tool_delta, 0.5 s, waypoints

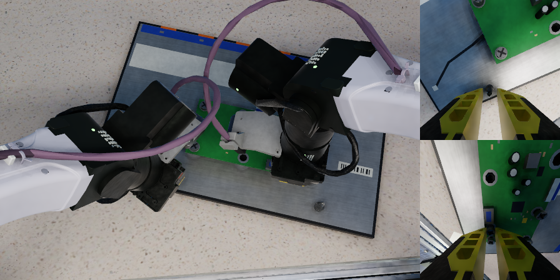R 132 661 228, 5 100 0, 23 -2 97, 13. L -59 679 223, 20 94 26, 79 0 -61, 22. Camera 711, 2 93 37, 100 -2 0

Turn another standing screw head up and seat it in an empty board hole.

R499499512503495500487 L500500500500500500501
